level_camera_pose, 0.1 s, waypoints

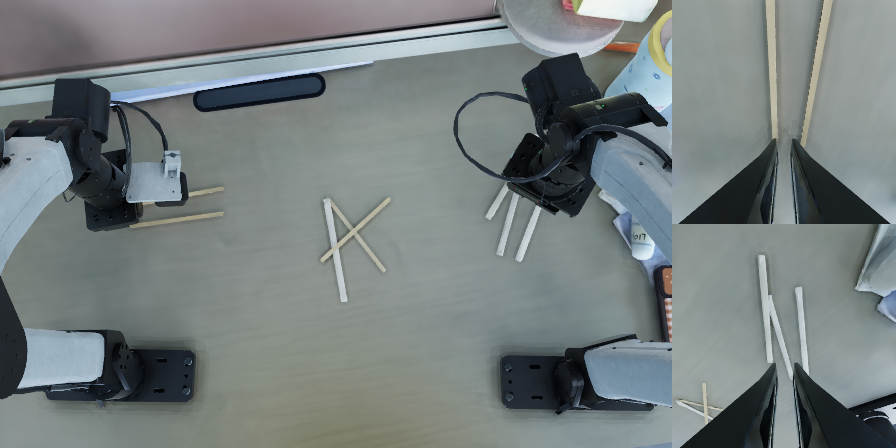R 250 782 246, 2 100 6, 84 2 -54, 19. L -312 831 242, 2 100 2, 19 1 -98, 16. Camera 856, -2 97 25, 100 2 0
R563696311502600506584502446019 L422708311502600502519501402016

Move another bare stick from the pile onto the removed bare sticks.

R562696312502600506584502446019 L426698310502600500520500402015
